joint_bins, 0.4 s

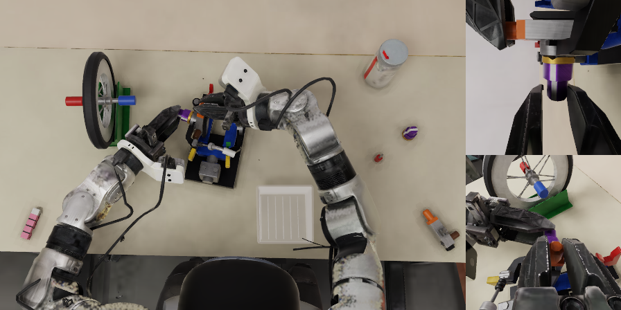R joints -67 -16 22 25 30 48 47, 356 71 132, 16 89 -43, 91 -31 -29, 12. L joints -18 50 -17 2 37 -19 -4, 354 119 93, 80 -56 -18, -20 3 -98, 15. Camera 72 8 938, 25 1 -97, 5 -100 0

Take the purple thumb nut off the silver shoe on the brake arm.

135 125 132 107 123 127 119 0 104 141 125 111 89 159 47 0
